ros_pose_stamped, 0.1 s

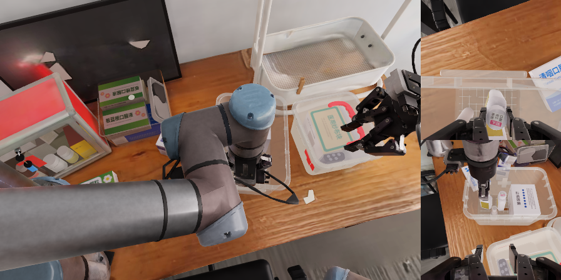R 349 -228 268, -2 42 -91, 100 4 0, 41. L 311 -12 102, 0 0 -100, -4 100 0, 30. Camera 74 6 747, 44 11 -89, 13 -99 -5
right_pose: {position: {x: 0.3495, y: -0.2278, z: 0.2685}, orientation: {x: -0.678, y: -0.703, z: -0.148, w: 0.157}}
right_gripper: {position: 0.0412}
left_pose: {position: {x: 0.3113, y: -0.0123, z: 0.1022}, orientation: {x: 0.021, y: -1.000, z: 0.000, w: 0.000}}
left_gripper: {position: 0.0302}

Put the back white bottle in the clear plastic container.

right_pose: {position: {x: 0.3495, y: -0.2278, z: 0.2686}, orientation: {x: -0.678, y: -0.703, z: -0.149, w: 0.157}}
right_gripper: {position: 0.0417}
left_gripper: {position: 0.0701}
